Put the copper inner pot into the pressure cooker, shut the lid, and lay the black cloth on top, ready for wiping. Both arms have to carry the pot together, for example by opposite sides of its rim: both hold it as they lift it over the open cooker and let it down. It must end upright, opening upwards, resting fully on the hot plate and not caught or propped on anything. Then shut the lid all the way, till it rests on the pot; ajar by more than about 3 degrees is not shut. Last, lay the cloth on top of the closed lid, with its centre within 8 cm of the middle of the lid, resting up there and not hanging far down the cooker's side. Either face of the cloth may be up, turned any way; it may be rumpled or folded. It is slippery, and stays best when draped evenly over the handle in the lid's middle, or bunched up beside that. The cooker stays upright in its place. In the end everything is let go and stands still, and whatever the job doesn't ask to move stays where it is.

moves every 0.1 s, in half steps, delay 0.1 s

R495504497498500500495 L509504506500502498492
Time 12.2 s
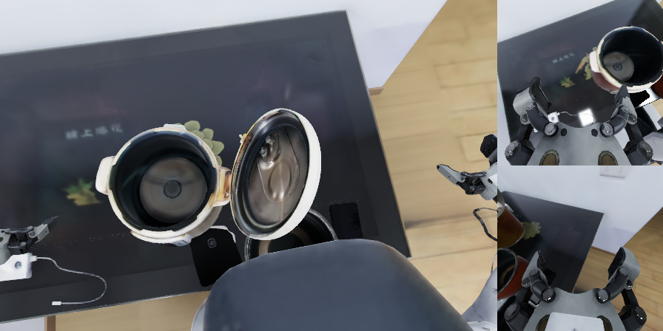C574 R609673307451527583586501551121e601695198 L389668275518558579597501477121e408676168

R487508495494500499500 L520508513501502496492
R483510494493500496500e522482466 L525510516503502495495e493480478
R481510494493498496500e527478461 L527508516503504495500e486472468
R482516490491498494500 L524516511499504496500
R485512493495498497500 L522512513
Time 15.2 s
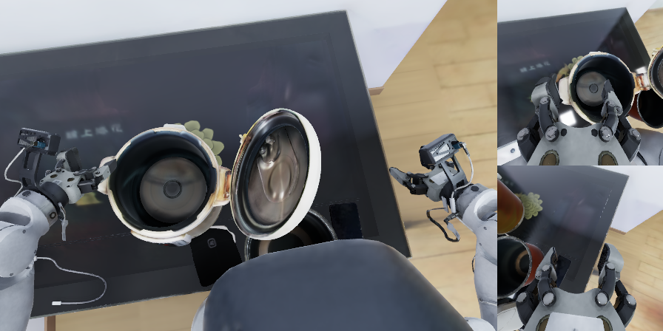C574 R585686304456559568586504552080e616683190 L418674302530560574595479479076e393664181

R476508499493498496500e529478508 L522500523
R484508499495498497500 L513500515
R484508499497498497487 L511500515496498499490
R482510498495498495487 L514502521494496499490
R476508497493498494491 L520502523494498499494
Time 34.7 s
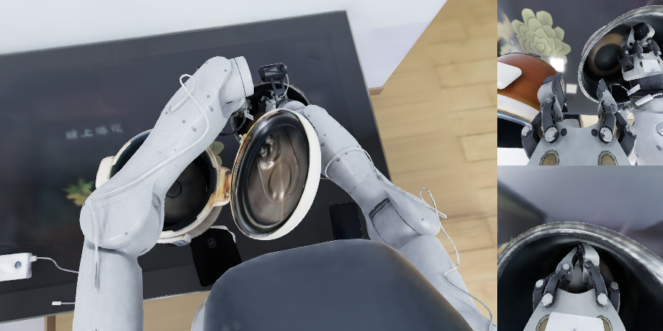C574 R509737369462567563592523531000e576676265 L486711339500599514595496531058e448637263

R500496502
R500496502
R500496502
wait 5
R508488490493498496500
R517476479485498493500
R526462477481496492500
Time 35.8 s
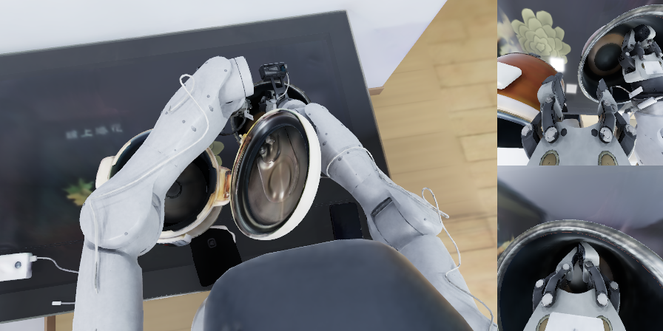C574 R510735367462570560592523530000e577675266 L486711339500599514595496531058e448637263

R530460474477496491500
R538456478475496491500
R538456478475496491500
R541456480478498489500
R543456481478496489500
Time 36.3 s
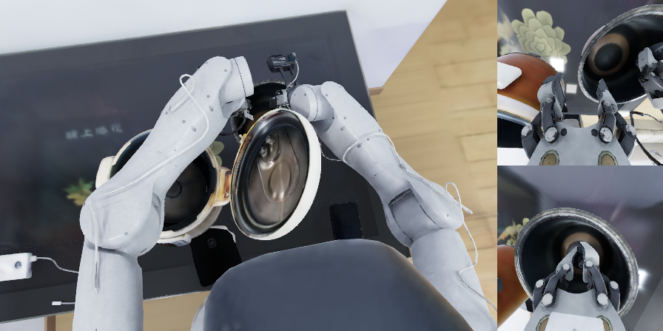C574 R518725360467584542593523528000e584668270 L486711339500599514595496531058e448637263

R547458484476496489500
R550458486476498489500
R554464487477498491514
R551470491481498492506
R544480493485500493500
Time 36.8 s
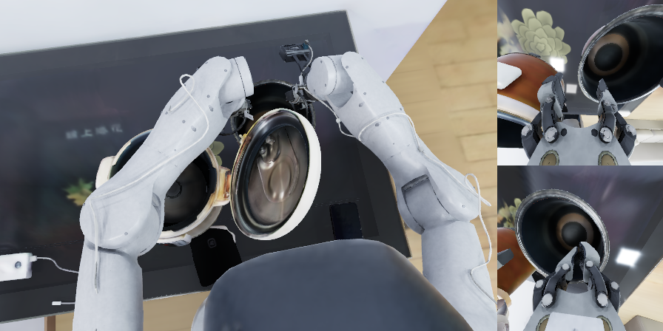C574 R529715355473594523594521526005e586658274 L486711339500599514595496531058e448637263

R534486493487500493529
R532494495489500495533
R528496496491500496523
R519500496493500496505e507476508
R515500497495498497520e507474508
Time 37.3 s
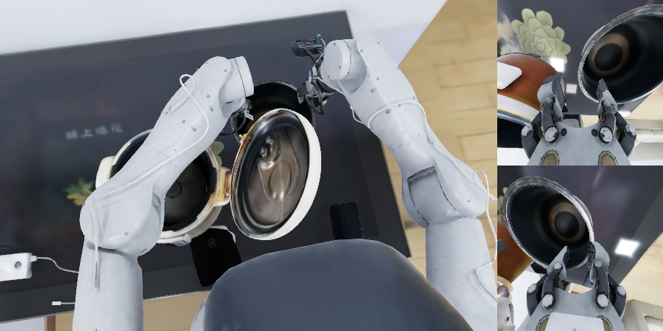C574 R536711354476596513595520525035e587653276 L486711339500599514595496531058e448637263

R522502501497498495519
R521502498495500495512
R517504496493500496500
R513502497495500497500
R511502496
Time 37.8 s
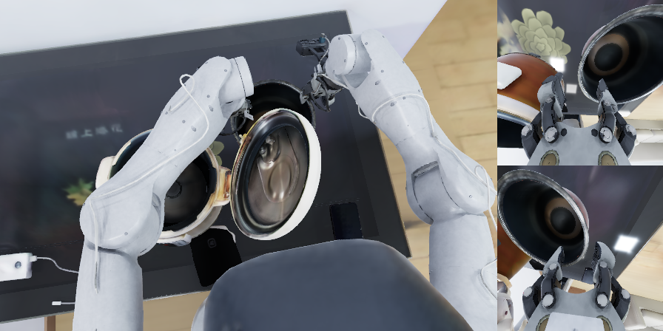C574 R540711354478597509595519524053e587650278 L486711339500599514595496531058e448637263

R507504497e503484505
R505504497e503484505
R510502500
R504504499
R500504498
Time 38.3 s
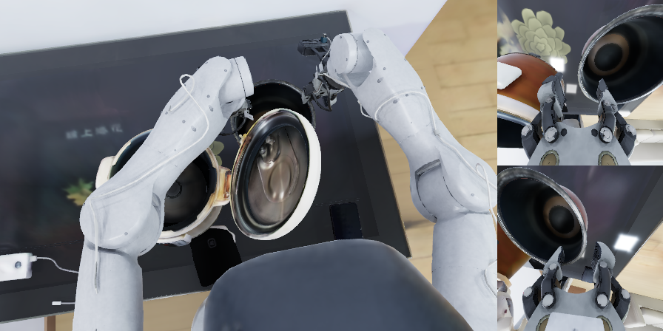C574 R541711354479597509595519524053e588646278 L486711339500599514595496531058e448637263

R500504498
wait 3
Re503470507
Re506440511
R517496506501500494500e503424513
R519496508501500494500e494422511
R517492518505502495500e484418509
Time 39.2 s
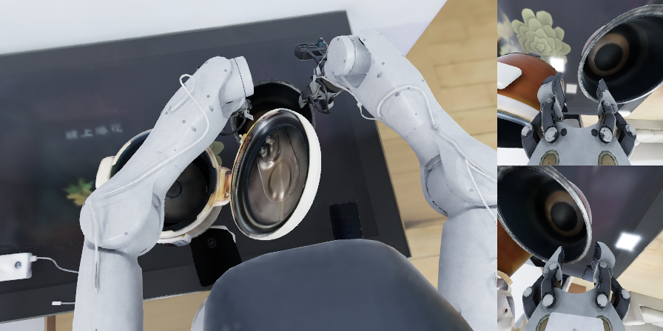C574 R539713351478597504595521525053e588639280 L486711339500599514595496531058e448637263

R514480528509504498500e474408509
R514476530510504500500e462398506
R520476531511506498500e448390503
R525474536511508498500e432386501
R530470539513510499500e415384498
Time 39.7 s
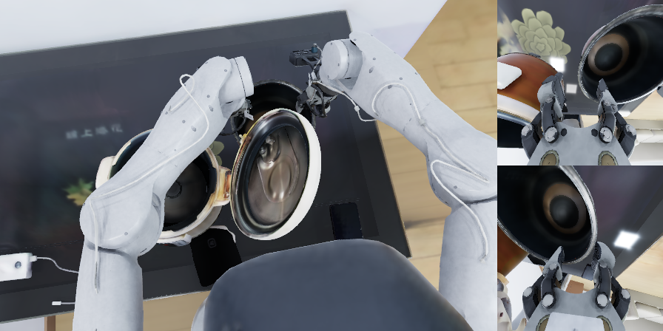C574 R537715348479598501594520528053e584630281 L486711339500599514595496531058e448637263

R535466547515512499500e397386494
R541460554516516500500e379390490
R548454562519518498500e364398485
R554448571521520498500e377408483
R558440582525522499500e391416482
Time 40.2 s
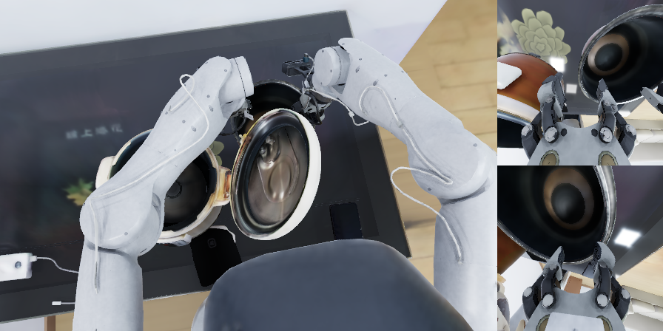C574 R534719343479598495593522531053e576624282 L486711339500599514595496531058e448637263

R560434591527522498500e407424484
R563430596529522498500e422432483
R563428598531522499500e436438484
R560428599531522499500e450446485
R557428596529520498500
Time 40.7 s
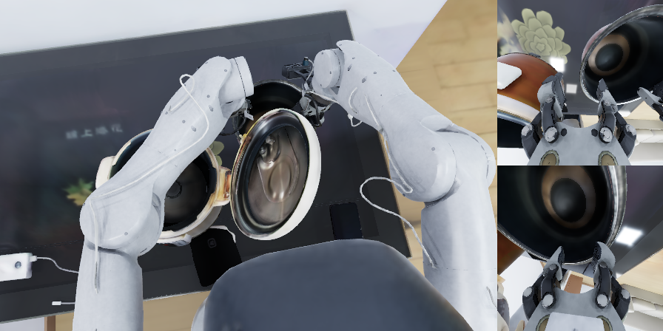C574 R534720342479597494593522530053e567619281 L486711339500599514595496531058e448637263

R550432589527518498500
R538438578524518501500e484464490
R533448565520516502500e481468492
R537448565520514500500
R533444567522514503500
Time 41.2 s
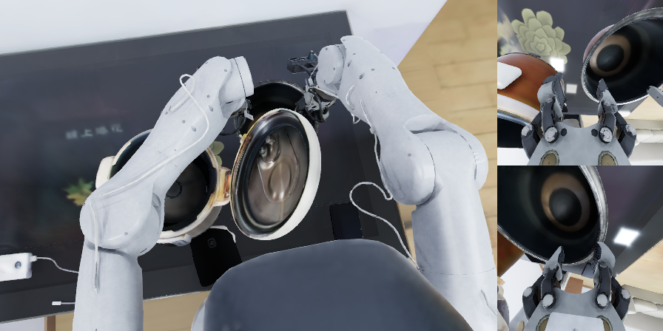C574 R537718345481598497594519528053e563617280 L486711339500599514595496531058e448637263

R530444568522514503500
R523460544514510501500
R513480523508506502500
R507488514504504501500
R504494509
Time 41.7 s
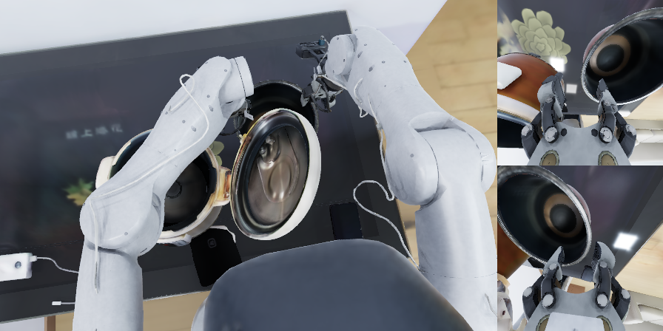C574 R541712353480598506595518525053e563614280 L486711339500599514595496531058e448637263

R503496507
hold
hold
hold
R500510498 L500510500500502498494
R501520496 L498520498500504500494
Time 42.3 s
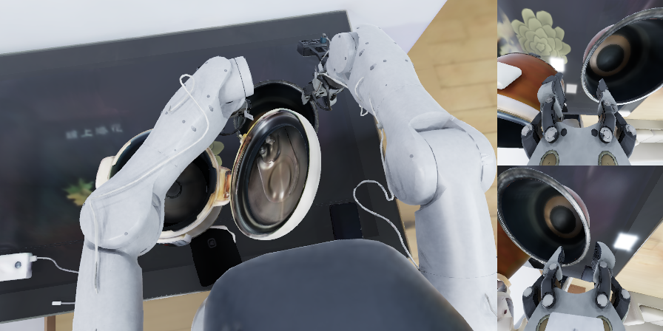C574 R541711354480598507595518524053e563614280 L486712339500599514595496531057e448638263

R501524494 L499524496
R501522494 L498522498500504500500
R503516497 L500516498
R502514498500498500491 L498514498500504500492
R502514498500498498491 L498514500500504500492
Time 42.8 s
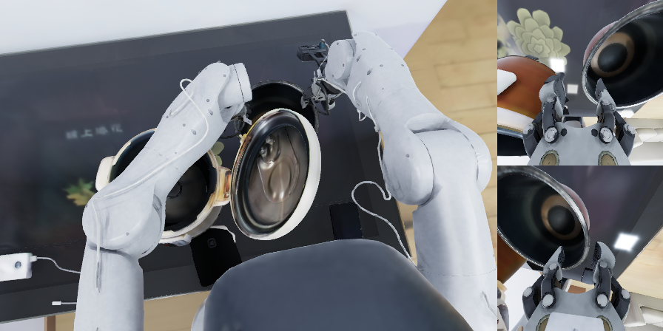C574 R541716353479598507595518524052e563616280 L486716339501599514596495528052e448640262

R502514498500500498494 L498516500500502500495
R502514498 L498516500
R502514498 L500514498
R502512498 L500512498500502502500
R502510500 L500510500
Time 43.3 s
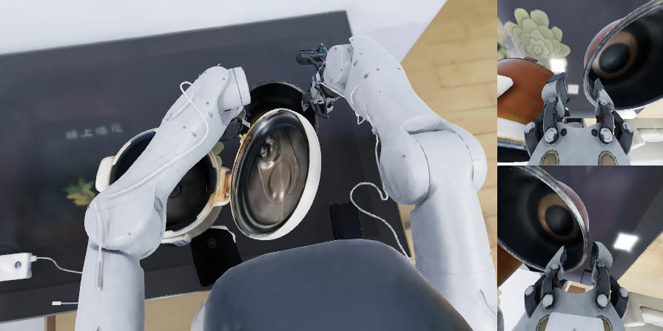C574 R541719352480598507595518524045e563618280 L486719339501599514596495527045e448641262

R502508500 L500510500
R502506500 L500508498
R502506502502498500490 L500508498500502500491
R502508502502498500490 L500510500500502500491
R502510498500500500494 L500512500500502500494
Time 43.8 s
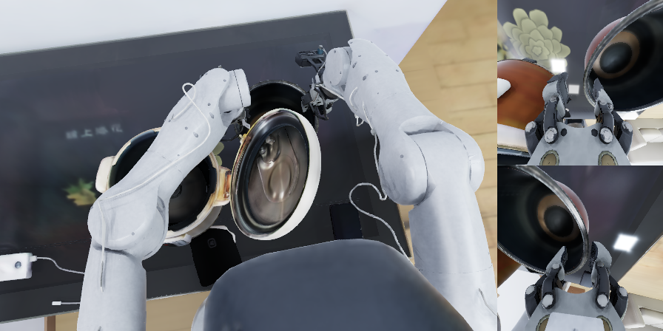C574 R541721352480598508595518525040e563619280 L486721339501599513597495526040e449642262

R502512498 L500512500
R502510500 L502512500
R502510500 L500512500
R502508502 L500508498
R502504502500500500463 L500504498500500500463
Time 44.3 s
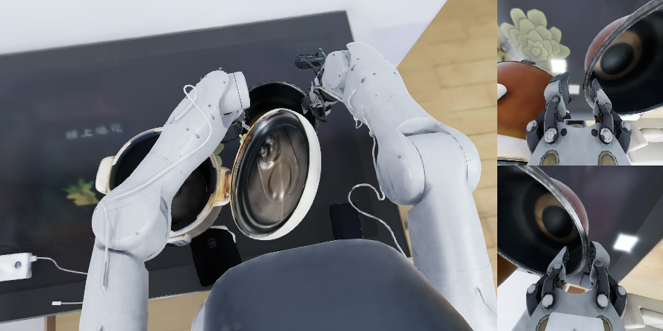C574 R541724352480598508595518525036e563621281 L486723339501599513597495525037e450643261

R502500500500500500463 L500502500502500500463
R502500500500500500476 L498502502502500500476
R502500500500500500486 L498502500500500502487
R502498500500500500486 L498502500500500502487
R502498500500500500486 L498502500500498500487
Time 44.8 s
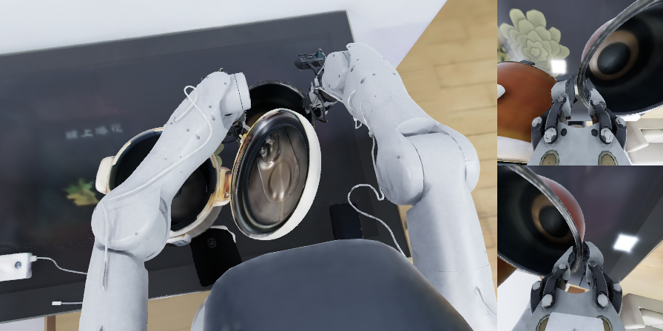C574 R541724352480598508595518525015e563621281 L486723339501599514597495525013e449643261

hold
hold
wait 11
R498490502 L494492501
R491478502 L489480502
R488470508 L485470505
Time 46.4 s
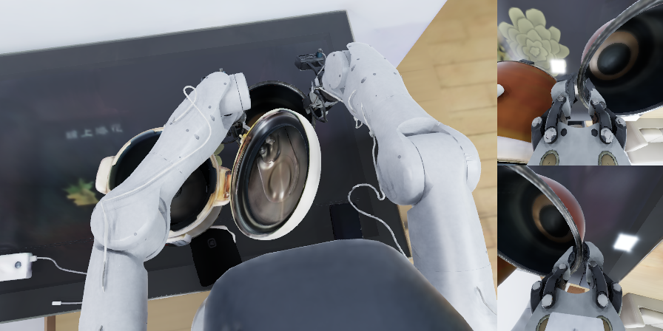C574 R541723351480598507595518525015e563621281 L486723338502599514597495525014e449643261

R488466510 L484464507
R492478508 L489474506
R488480510 L486478507
R484478509 L480476506
R479472512 L476470509
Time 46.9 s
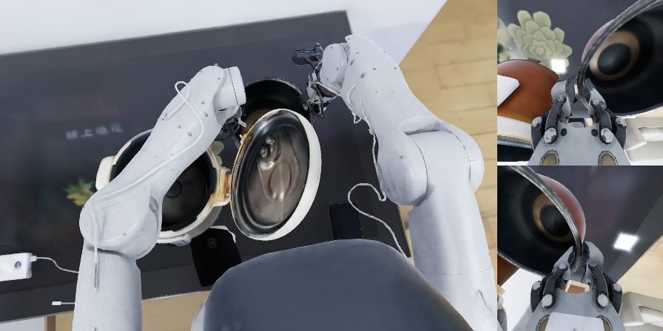C574 R538718352480598506595518525015e562618280 L484718339502599513597495525014e445641262

R479472512 L476470509
R481474512 L477472509
R481474512 L477472509
R479474512500500498490 L477470509
R483478511 L480476506
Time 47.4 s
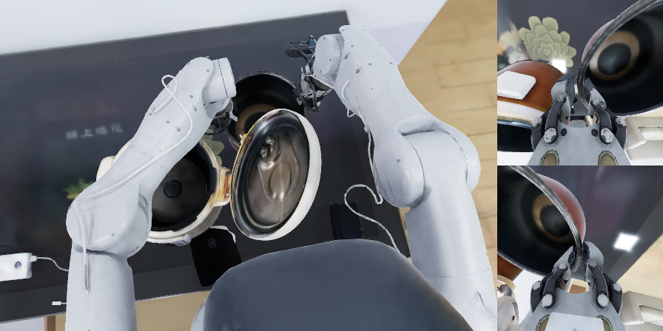C574 R534712353480598506595518525015e560617280 L479712340502599513597495525014e442638262

R483482511 L480478508
R484480509 L480476508e497478503
R481476510504502501490 L477470511
R479474512 L475470513502502502490
R481474510 L477470513
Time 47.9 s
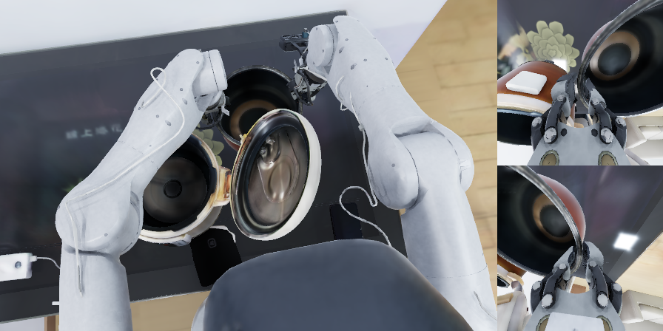C574 R530707355480598506595518525015e558617279 L475708342502599514597495525014e440634262

R481474510502502500490 L477470513
R479474510 L475470513502502502490
R484482509502502500490 L479476510
R486482509504504501490 L481476510
R486480507 L481474510502502500490
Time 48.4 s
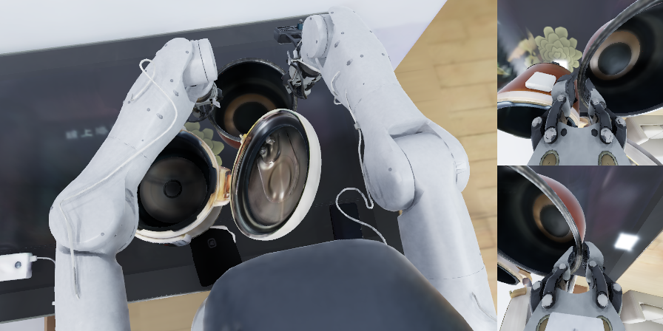C574 R526702356480598507595518524015e556617279 L471702344502599514597495523014e439631262

R486472509504504501490 L481470514504502501490
R484472509 L479468514503502503490
R484472509504504501490 L479468514503504503490e498472502
R484472509504504501490 L478468516e498472500
R484472509504504501490 L476466515503502503490
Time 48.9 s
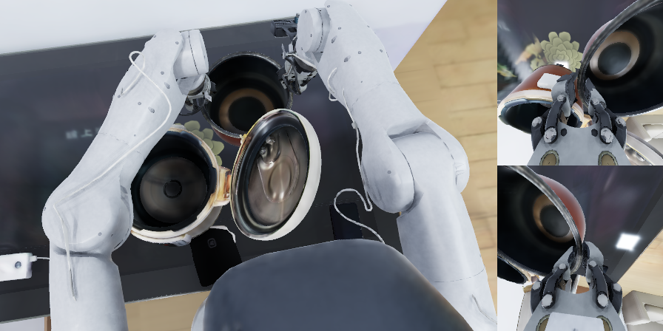C574 R522696357480597509596518521015e555615278 L467697346502599515598495521013e439627262

R488478508 L483474511
R487478503504502501490 L482474508502502502490
R485474501504504501490 L480470506
R485468503 L480466508503502503490
R485470503 L478466507
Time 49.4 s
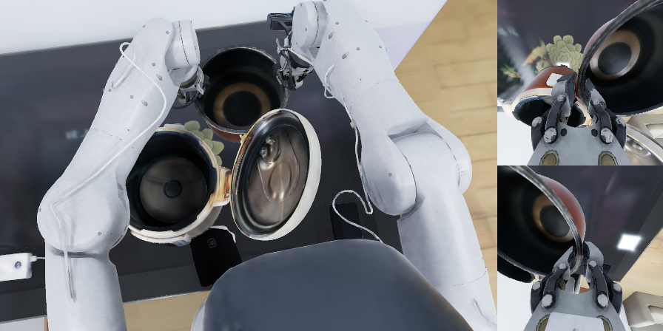C574 R519691357480597511596518519015e553612277 L464691348502599516598495519013e439624262

R483470502502504500490 L478466507502502502490
R483470502 L478466507502504502490
R485470505 L480464508e495472497
R489478504 L485472505e495474497
R487478501504502501490 L481472504
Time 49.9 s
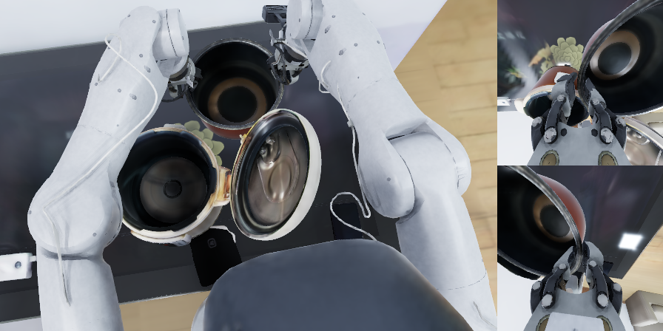C574 R516685357480597512597518518015e552610276 L460685348502599516598495517013e438620262

R488476497 L481470502503502503490
R486470497 L479464502
R486470497500502500490 L480464500
R486470497 L480466500502502502490
R484470499 L479464502
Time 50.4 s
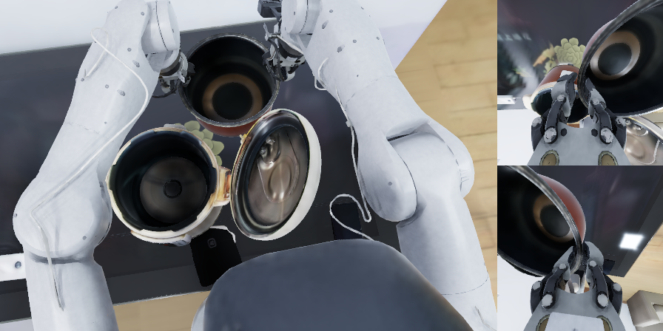C574 R513679356480597512597518516015e551607275 L457679348502599517599495515013e436616261

R486470499502502500490 L480464500
R488478499e505488497 L484472500
R489480495 L482474496e492472492
R486480491 L481474492e488466489
R482474490 L475468491
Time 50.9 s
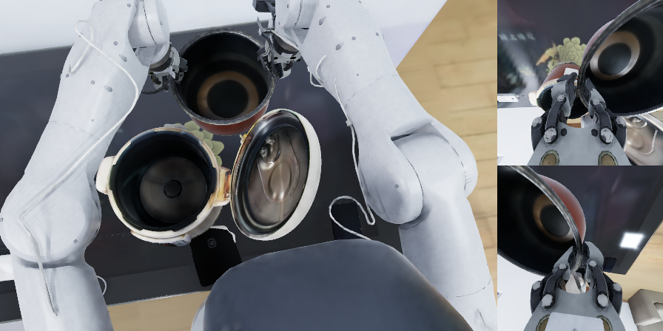C574 R510674354480597512597518516015e550605274 L455674347502599517599495515013e433613260

R482474490 L476468489
R484476490 L478470487
R484476488 L478472487500500502490
R484476488 L478472487
R489482494 L483476492
